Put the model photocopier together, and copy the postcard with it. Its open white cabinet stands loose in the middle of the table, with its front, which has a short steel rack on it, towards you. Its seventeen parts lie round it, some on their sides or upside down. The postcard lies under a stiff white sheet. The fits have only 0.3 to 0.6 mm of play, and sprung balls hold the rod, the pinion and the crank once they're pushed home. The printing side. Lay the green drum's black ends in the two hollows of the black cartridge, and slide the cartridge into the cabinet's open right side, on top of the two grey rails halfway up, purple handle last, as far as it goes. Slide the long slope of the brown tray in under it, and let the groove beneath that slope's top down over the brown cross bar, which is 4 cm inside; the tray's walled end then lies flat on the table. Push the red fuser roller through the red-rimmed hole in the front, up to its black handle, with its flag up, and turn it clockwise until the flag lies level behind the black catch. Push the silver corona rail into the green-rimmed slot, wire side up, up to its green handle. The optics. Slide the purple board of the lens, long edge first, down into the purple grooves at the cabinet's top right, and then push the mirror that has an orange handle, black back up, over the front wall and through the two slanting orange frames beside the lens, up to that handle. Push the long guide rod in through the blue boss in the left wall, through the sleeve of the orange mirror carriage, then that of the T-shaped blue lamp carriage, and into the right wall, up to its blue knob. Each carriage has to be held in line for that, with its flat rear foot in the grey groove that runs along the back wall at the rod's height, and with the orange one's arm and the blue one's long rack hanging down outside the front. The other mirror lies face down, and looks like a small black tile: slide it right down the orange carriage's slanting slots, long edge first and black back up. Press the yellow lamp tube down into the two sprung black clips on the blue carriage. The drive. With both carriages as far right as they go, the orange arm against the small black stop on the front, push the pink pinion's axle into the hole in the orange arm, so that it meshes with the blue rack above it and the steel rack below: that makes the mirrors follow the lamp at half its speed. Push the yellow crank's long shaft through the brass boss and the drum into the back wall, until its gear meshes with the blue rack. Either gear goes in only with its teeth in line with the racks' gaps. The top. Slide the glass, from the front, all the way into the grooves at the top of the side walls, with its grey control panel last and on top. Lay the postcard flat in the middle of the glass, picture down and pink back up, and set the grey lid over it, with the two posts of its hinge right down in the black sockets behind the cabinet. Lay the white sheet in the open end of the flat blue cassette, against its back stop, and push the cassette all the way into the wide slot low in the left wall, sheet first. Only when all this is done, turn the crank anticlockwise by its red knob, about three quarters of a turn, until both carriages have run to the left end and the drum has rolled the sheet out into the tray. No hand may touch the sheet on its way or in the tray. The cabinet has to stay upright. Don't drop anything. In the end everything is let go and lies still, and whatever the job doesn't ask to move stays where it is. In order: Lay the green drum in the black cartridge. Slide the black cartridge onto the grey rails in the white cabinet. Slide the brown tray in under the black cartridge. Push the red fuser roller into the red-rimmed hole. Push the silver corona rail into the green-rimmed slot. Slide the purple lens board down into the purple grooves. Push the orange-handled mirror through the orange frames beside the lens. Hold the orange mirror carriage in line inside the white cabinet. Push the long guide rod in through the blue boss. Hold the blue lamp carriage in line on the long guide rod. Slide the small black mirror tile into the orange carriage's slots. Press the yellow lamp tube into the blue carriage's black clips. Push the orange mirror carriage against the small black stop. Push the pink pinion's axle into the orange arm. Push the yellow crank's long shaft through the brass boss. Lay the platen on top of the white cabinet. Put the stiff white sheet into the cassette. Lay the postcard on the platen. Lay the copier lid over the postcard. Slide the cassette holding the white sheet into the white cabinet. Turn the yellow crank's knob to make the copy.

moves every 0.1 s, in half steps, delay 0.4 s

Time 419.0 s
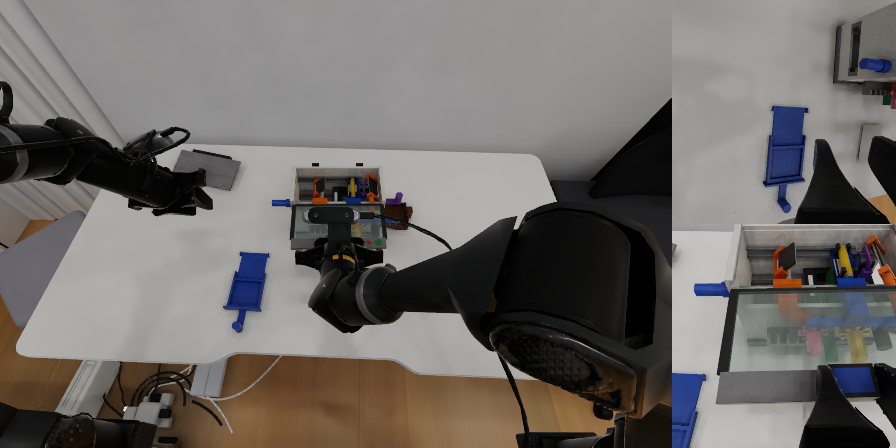C556 R500633329499564576600498503030 L437620338536590527592462505031

R500498510
R501500512
R501500512
R501502512
R500500508
R500500504
hold
